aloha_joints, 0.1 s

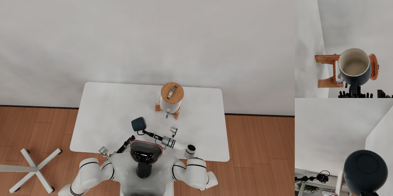R joints -13 113 -117 -75 125 58 -50, 253 7 171, 40 91 -8, 16 -16 -97, 15. L joints 30 -97 145 77 0 59 -95, 207 85 184, 74 -67 0, 0 0 100, 44. Camera -20 -36 1354, 41 2 -91, 0 -100 -2
[0.520, -1.691, 2.524, 1.338, -0.002, 1.032, -1.650, 0.74, -0.235, 1.980, -2.042, -1.304, 2.187, 1.007, -0.868, 0.25]

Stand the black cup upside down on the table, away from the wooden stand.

[0.527, -1.678, 2.525, 1.324, -0.001, 1.059, -1.651, 0.74, -0.128, 1.914, -2.092, -1.337, 2.172, 0.923, -0.905, 0.00]
